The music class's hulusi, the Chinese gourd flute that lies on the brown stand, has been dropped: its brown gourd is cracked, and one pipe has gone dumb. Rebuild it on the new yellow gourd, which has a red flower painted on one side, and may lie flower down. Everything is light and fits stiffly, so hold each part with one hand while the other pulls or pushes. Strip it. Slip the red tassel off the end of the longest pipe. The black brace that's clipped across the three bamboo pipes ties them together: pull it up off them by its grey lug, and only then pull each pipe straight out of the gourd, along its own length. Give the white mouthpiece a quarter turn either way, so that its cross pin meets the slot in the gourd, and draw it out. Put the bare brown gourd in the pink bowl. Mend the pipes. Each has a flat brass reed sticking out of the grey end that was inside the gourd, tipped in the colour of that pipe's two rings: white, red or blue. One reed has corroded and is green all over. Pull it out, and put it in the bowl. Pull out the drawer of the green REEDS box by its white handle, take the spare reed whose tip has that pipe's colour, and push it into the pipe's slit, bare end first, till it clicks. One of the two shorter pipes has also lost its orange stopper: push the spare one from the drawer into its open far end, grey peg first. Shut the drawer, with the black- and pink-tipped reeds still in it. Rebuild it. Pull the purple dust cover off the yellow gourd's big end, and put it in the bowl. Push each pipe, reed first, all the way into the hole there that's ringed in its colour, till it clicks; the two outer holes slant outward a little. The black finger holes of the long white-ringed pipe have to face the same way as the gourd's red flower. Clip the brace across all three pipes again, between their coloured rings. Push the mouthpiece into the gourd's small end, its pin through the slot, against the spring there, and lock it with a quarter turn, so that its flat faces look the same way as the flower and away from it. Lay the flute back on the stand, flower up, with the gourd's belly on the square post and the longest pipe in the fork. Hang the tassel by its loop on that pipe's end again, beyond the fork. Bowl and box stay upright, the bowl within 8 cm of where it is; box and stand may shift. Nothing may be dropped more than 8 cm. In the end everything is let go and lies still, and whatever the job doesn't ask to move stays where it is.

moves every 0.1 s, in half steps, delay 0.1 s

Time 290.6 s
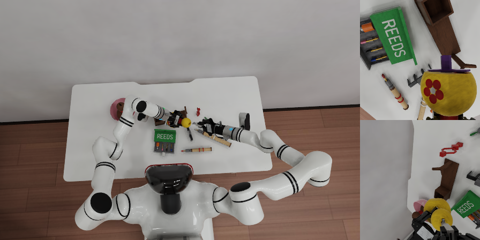C573 R520765330423553536520573435011e608686268 L500781338556583502530478593030e428722291

L510498503
L506498501
L506496501
L504498500
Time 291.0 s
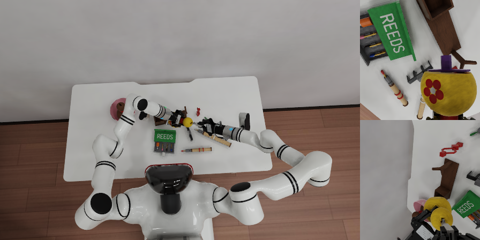C573 R520765330423553536520573435011e608686268 L502780338557582500530479593030e428720293

L504498500
L504498500
L504496498
hold
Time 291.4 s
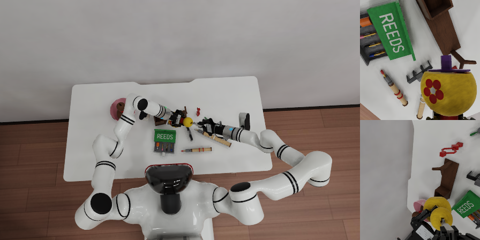C573 R520765330423553536520573435011e608686268 L502780339557582500530479593030e428720293

hold
hold
hold
R492502499
R482502498
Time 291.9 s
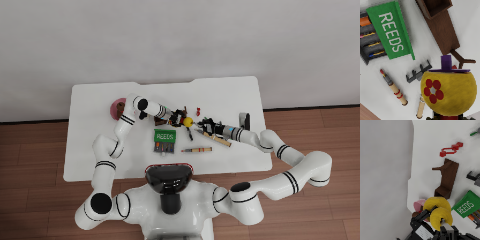C573 R520765330423553536520573435011e608686268 L502780339557582501530478593030e428720293

R484502499
R490502501
R498504504
R501504506
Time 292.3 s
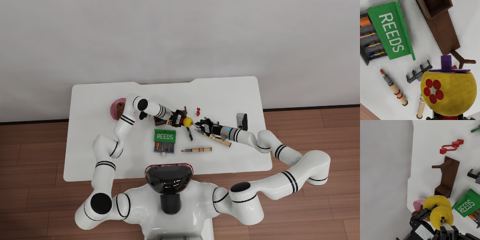C573 R517766330423553536520573435011e608687269 L502780339557582501530479593030e428720293

R503504506
R503504508
R503504506
R505504509
